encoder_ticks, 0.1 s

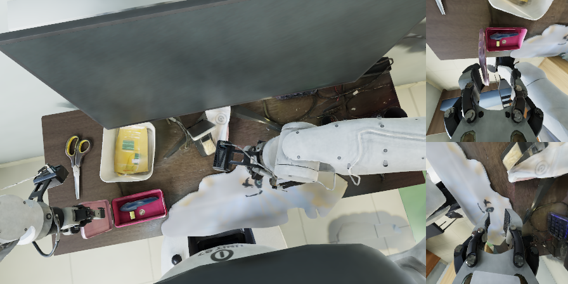R joints 38 -45 -45 -131 5 10 47, 288 -118 167, 10 24 -97, 93 -37 0, 29. L joints -93 -28 109 -131 -45 19 -46, 228 311 195, -7 -24 -97, 9 -97 24, 60. Camera 218 -3 902, 19 -4 -98, -20 -98 0
2476,1538,1540,553,2110,2158,2582,29,992,1733,3292,559,1534,2260,1520,60

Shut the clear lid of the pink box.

2478,1538,1540,554,2112,2158,2582,29,1045,1738,3219,551,1533,2326,1514,60
